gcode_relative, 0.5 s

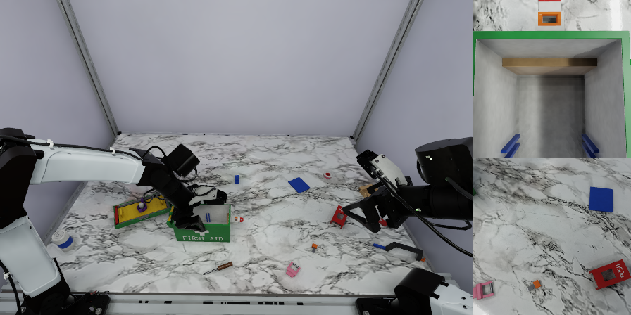R 162 -285 236, 58 43 -69, 60 -80 -1, 95. L 227 92 71, 0 -50 -86, -100 1 0, 74. Camera -175 -1 643, 76 0 -65, 1 -100 1

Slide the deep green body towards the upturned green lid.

T2 G91 G1 X0.2 Y-2.2 Z2.1 A-0.7 B-0.1 C0.0 S87.9
